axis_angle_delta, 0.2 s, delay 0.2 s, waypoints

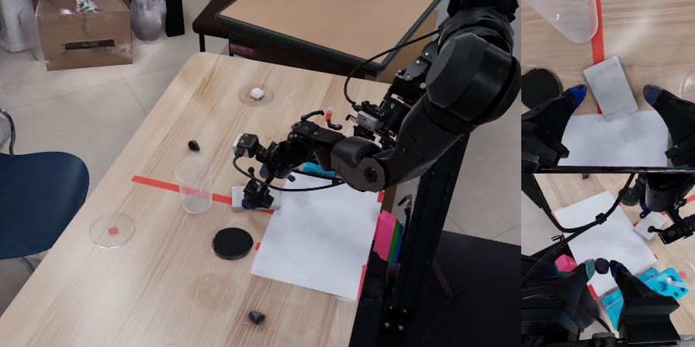R 143 -52 97, 35 65 -67, 88 -48 0, 23. L 345 -5 24, 51 -5 -86, -8 -100 1, 92. Camera 77 856 912, 21 -70 -68, -96 -29 1

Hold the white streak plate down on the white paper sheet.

right position: 0.0 0.0 0.0; rotation: -0.36 0.93 -0.03 0.5; gripper: 0.0
left position: -0.2 0.5 -1.4; rotation: 0.79 0.33 -0.52 0.7; gripper: 9.3
